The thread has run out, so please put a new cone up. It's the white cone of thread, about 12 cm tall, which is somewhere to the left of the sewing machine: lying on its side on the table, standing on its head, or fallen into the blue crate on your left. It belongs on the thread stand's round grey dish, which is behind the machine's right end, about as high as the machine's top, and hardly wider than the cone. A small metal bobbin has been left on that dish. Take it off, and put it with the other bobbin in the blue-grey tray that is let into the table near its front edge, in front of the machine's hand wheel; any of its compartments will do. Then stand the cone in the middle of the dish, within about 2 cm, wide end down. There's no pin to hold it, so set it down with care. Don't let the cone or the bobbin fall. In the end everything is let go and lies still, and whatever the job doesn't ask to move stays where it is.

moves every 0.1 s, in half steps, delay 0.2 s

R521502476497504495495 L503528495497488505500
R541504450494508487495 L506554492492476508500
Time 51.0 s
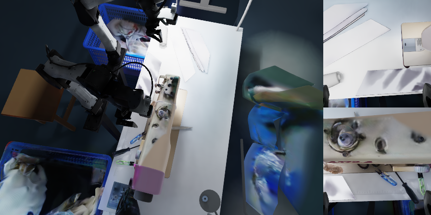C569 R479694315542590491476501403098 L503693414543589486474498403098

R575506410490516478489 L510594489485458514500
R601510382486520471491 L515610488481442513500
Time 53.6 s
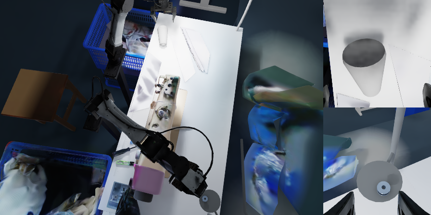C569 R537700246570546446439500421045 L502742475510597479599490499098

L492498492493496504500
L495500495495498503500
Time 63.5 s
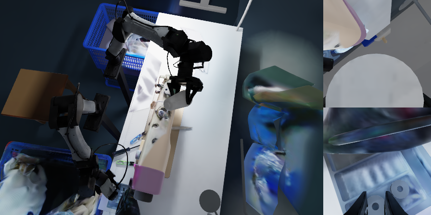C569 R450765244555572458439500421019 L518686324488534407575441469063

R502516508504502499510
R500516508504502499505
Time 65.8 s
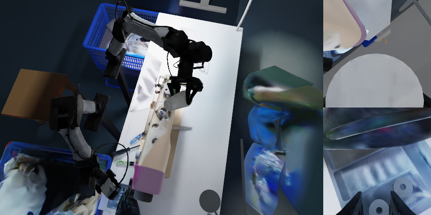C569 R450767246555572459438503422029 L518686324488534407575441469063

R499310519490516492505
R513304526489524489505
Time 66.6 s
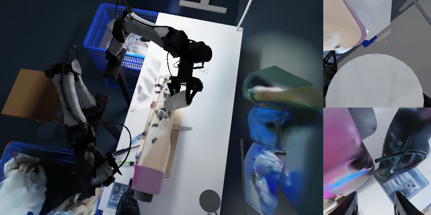C569 R457721258553568449427505432039 L518686324488534407575441469063

R507326544498546486506
R504326545498548484505
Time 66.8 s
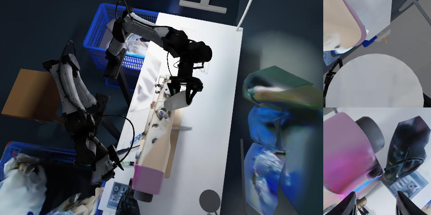C569 R460708262551566445422507437043 L518686324488534407575441469063

R500328548497548482507
R501336549500550484500
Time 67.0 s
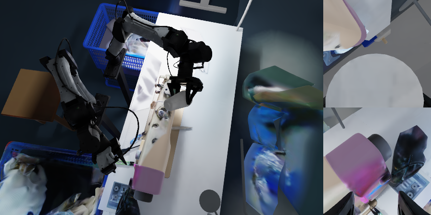C569 R464694267549564441419509443046 L518686324488534407575441469063

R507356558503550479507
R512370567504550474505
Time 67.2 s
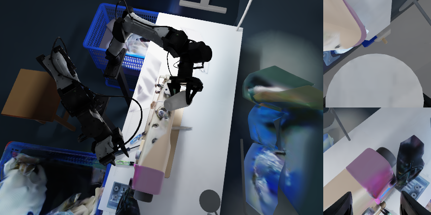C569 R468679272547561437415512449051 L518686324488534407575441469063

R517398587505548465509
R524412597507548455507
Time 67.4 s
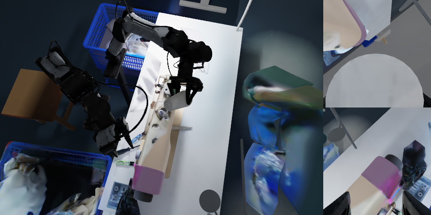C569 R473667278546559434413517455055 L518686324488534407575441469063

R530454606506544445510
R536480604506540436507
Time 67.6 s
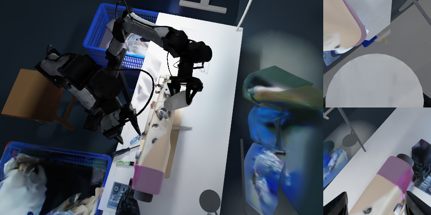C569 R479660288547557433412525459060 L518686324488534407575441469063

R538514596506536430508
R541512586503532417505
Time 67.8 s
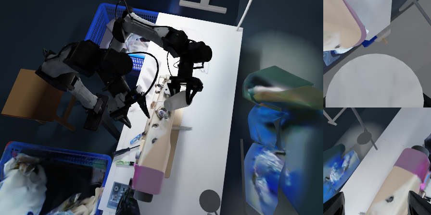C569 R485659300550555433413533463067 L518686324488534407575441469063

R542506572503528410507
R544494563504524406500
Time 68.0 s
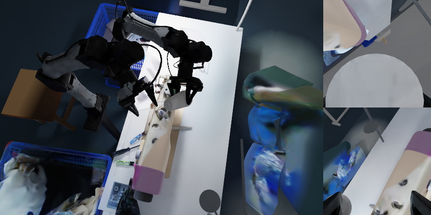C569 R490666312552553433415540465071 L518686324488534407575441469063

R541482547506522412505
R539476539506520420500
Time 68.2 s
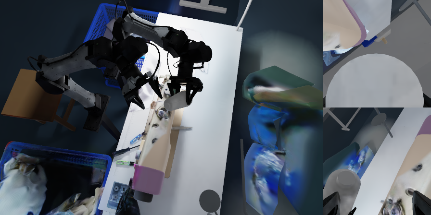C569 R493674321558546433421551466076 L518686324488534407575441469063

R529464523506518430500
R519460516506516438500
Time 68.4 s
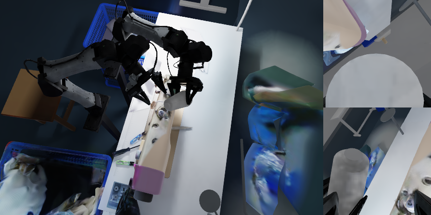C569 R498678327563538432428561467078 L518686324488534407575441469063

R506450498506514451500
R497446488506514461500
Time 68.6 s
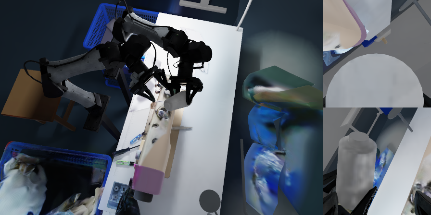C569 R501681331566531432435569468079 L518686324488534407575441469063

R490444480504512470500
R487450481504510476500
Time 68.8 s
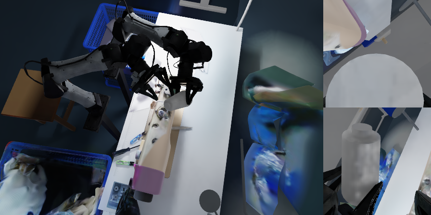C569 R502681332568527431440574469079 L518686324488534407575441469063

R487456481503510481500
R485458481501510481500
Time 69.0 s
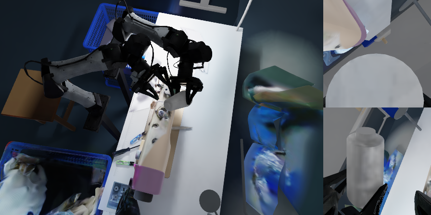C569 R503680332568525431442576470079 L518686324488534407575441469063

R487462483502508485500
R491472490501506489500
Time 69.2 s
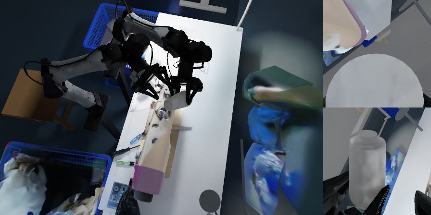C569 R502678332568523430444577471079 L518686324488534407575441469063

R497486495
R501492498
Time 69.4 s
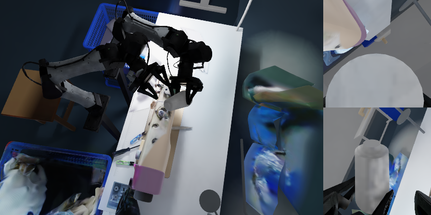C569 R501675331567521429447580472079 L518686324488534407575441469063

R502498499
R502498499
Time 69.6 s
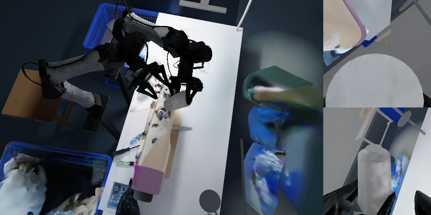C569 R501674331567520428447581473079 L518686324488534407575441469063

hold
R502504499
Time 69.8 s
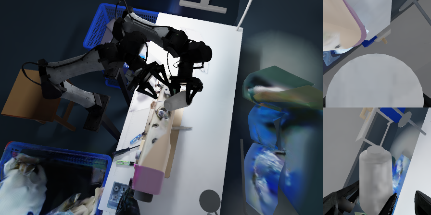C569 R501674331567519428448581473079 L518686324488534407575441469063

R502506501
R502506501
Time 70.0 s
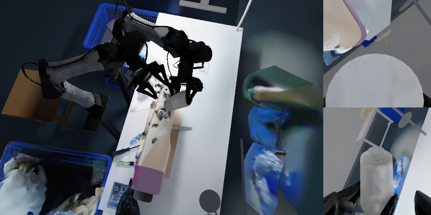C569 R501673330567519428448581473079 L518686324488534407575441469063

R502506501
R502506501
R502506501
R520510480501496502500
R537512459502496501500
R553516449502494501500
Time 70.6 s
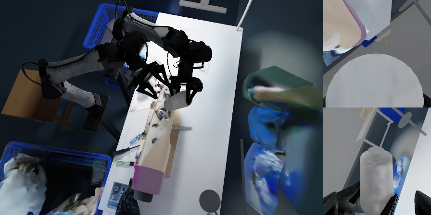C569 R501673330567519428448581474079 L518686324488534407575441469063

R563522456502488501500
R563524471501486502500
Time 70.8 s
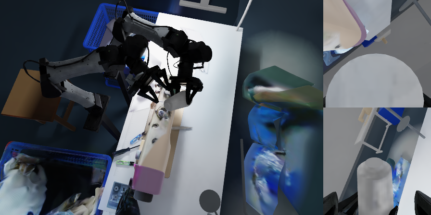C569 R503673324565520426448582476079 L518686324488534407575441469063

R556520479501486502500
R540512496500486500500
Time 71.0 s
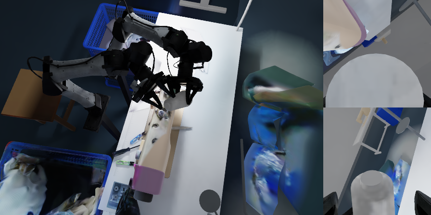C569 R507675319564521426447581477079 L518686324488534407575441469063

R526506505500488500500
R515500510499490498500
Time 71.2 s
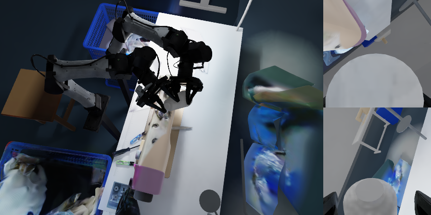C569 R510677317565522427446581477079 L518686324488534407575441469063

R509500510499492498500
R508502508499492498500
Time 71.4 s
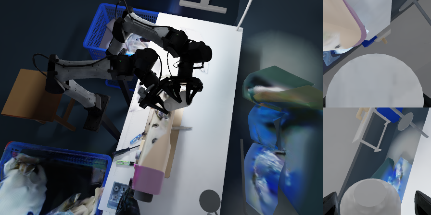C569 R511677317566522428447581476079 L518686324488534407575441469063

R508502508500494500500
R506504507
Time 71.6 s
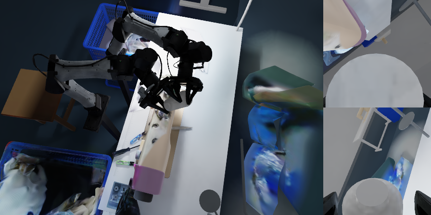C569 R512677317566521428447581476079 L518686324488534407575441469063

R503504503
R501504504
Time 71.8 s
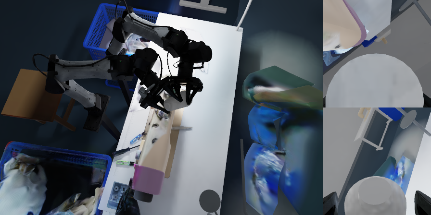C569 R512677317567521429448582475079 L518686324488534407575441469063

R501504502
hold
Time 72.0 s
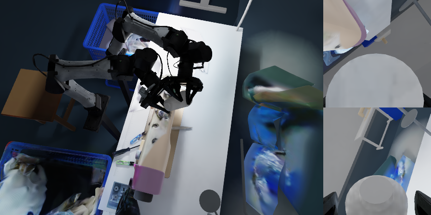C569 R513677317568521430448582475079 L518686324488534407575441469063

hold
hold
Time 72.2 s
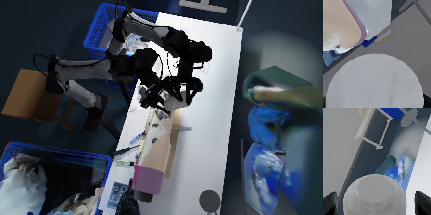C569 R513677318568521430448581474079 L518686324488534407575441469063

R498500501500500500460
R498500501500500500460
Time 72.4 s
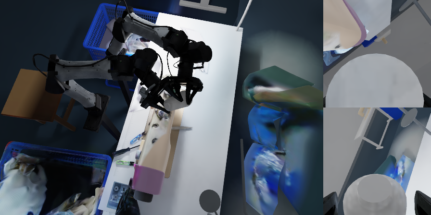C569 R513677318568521430448581474079 L518686324488534407575441469063

R498500499500500500470
R499500498500500500481
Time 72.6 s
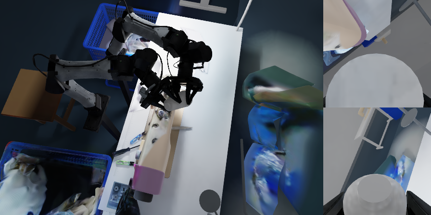C569 R513677318568522430448581474056 L518686324488534407575441469063

R500500500500500500481
R498500501500500500481
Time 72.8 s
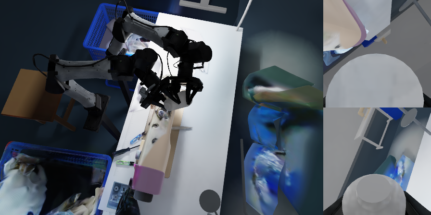C569 R513677318568522430448581474050 L518686324488534407575441469063

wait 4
L500500500500500500529
L500500500500500500529
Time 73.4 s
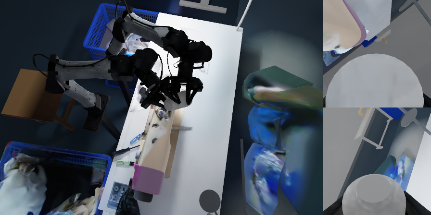C569 R513677318568521430448581474051 L518686324489534407575441469063

L500500500500500500522
R500488500
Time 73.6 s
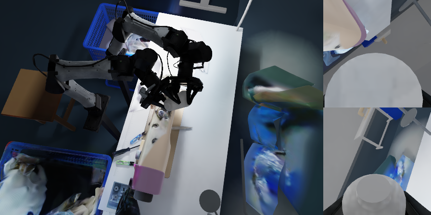C569 R513678318568522430447581474051 L518686324489534407575441469079

R500486500
R500486500
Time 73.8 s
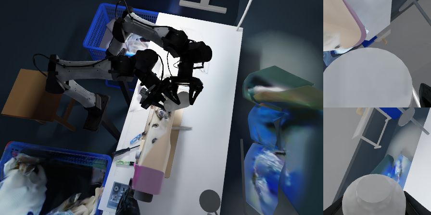C569 R512679318568523430446580474051 L518686324489534407575441469091

R512488474494496500490 L502492522
R522488449487494506490 L505484544
R542490408475490515490 L506474569
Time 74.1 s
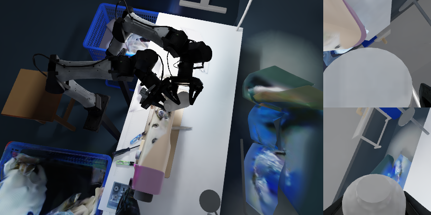C569 R513679317568523430446580474051 L518686324488534407575441469091

R560496389467484525490 L510462591
R579502378461476531490 L505462590
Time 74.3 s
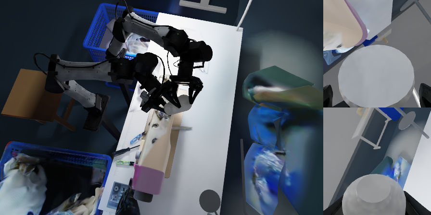C569 R513678312567522429444578471051 L518686327488534407575442469091

R589494377459470532490 L498474579
R590480381456466530490 L493492558502506508500
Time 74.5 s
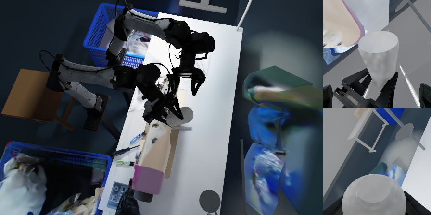C569 R516681300565524428437570466051 L521682334491533406574439471091

R590472381454464529490 L495508543503506512500
R590470381452464529490 L496524524504504515500
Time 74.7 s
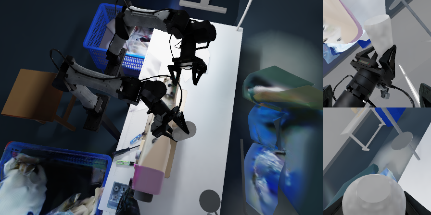C569 R521684288565526429431559459051 L521676341492533406572436472091

R589474377452464529490 L499530513504504515500
R587480376452466529490 L499526504504502514500
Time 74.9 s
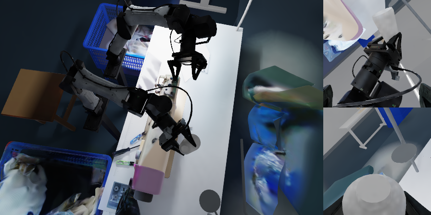C569 R526684277567526430429549449051 L521675344491532406571436471091

R583484377452468531490 L503522503503502512500
R576494389456470528490 L507520502503500510500
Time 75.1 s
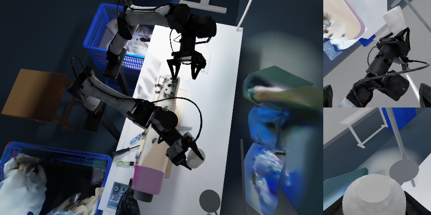C569 R532683265569525432428537441051 L520676345490533406572438470091

R569506401462472529490 L507520502503500510500
R558522421469476525490 L507518502502500508500
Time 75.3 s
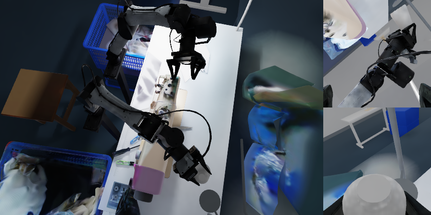C569 R538683253571523433430525433051 L520676345489533406573438470091

R550530433477480521490 L505512503
R539532452484484517490 L502504501
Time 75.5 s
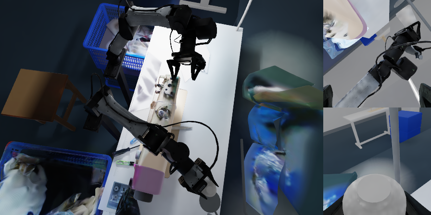C569 R543683244573521435432514428051 L520677345488533406574440469091

R531526463489488511490
R520514480491490506490 L500494500
